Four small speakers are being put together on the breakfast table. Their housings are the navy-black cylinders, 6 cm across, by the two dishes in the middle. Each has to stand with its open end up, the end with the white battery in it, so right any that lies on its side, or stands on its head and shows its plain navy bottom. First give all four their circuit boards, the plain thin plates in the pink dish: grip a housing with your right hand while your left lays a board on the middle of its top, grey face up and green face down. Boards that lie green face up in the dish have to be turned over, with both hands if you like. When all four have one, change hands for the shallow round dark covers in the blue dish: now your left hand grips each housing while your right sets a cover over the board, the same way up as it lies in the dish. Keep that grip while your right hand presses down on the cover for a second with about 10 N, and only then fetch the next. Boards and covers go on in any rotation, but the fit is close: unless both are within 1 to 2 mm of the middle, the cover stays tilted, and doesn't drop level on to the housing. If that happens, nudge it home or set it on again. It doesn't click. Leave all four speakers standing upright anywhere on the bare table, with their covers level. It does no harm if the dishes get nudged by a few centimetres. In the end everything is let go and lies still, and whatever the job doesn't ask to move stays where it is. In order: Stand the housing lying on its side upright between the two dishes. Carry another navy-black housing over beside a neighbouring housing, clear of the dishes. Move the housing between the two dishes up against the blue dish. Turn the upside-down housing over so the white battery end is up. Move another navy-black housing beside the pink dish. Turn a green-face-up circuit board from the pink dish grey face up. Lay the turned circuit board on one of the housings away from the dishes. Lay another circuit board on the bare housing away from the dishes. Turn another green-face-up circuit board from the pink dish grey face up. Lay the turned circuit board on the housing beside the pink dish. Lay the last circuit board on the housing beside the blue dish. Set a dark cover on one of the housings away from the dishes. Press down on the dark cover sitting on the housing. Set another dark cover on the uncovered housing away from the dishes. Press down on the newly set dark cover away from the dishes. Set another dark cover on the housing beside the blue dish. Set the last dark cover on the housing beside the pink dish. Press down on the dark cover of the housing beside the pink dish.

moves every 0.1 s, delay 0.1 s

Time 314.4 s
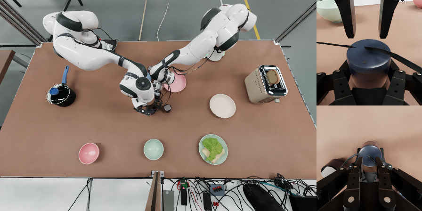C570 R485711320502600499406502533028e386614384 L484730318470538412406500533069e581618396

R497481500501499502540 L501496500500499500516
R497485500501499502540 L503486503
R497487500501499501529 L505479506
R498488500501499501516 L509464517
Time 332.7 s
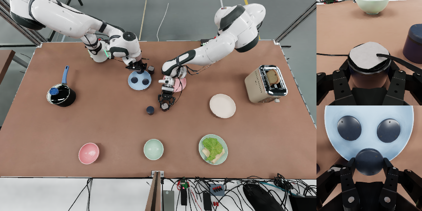C570 R462715404501600507401500513059e361585402 L512730325480539410402500521060e600612388

R500496493 L496501497498497500490
R500496493 L497501498498497500490
R500497493
R500498495
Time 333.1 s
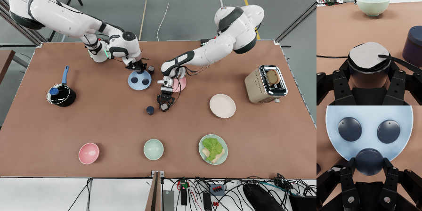C570 R462714402501600507401501513059e360585402 L511730324482537409402500519060e600613387

R501499498
hold
hold
hold
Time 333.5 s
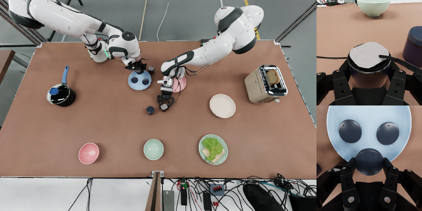C570 R462714402501600506401501513059e360584403 L511730324483537409402500518060e599614387

hold
hold
hold
hold
